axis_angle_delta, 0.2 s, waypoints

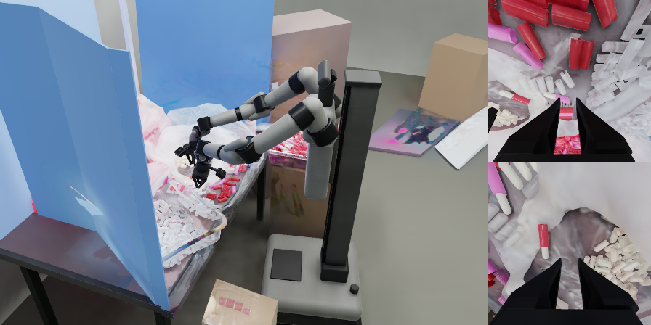R 576 -181 44, 9 11 -99, 81 -59 0, 28. L 506 1 59, 21 1 -98, -1 100 0, 26. Camera 78 1514 1246, 12 -82 -56, -99 -14 0

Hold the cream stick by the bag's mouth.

right position: 0.0 0.0 0.0; gripper: 2.9
left position: -0.2 -0.1 -0.7; rotation: -0.02 0.00 1.00 7.8; gripper: 2.6
